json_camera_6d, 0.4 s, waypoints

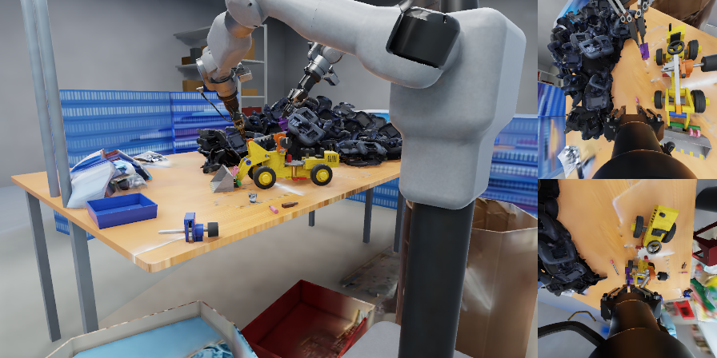R 49 -222 1244, -59 80 4, 33 28 -90, 6. L -96 -163 1271, 22 66 72, 31 65 -69, 29. Camera 295, 0 -97 -23
{"right": {"position": [0.049, -0.222, 1.244], "rotation": [0.734, 0.523, 0.434, 0.330, 0.285, -0.900], "gripper": 0.006}, "left": {"position": [-0.096, -0.163, 1.271], "rotation": [0.924, -0.377, 0.062, 0.312, 0.651, -0.692], "gripper": 0.029}}

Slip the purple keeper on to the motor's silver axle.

{"right": {"position": [0.025, -0.199, 1.241], "rotation": [0.676, 0.648, 0.352, 0.254, 0.243, -0.936], "gripper": 0.000}, "left": {"position": [-0.096, -0.164, 1.272], "rotation": [0.923, -0.381, 0.063, 0.316, 0.652, -0.689], "gripper": 0.029}}
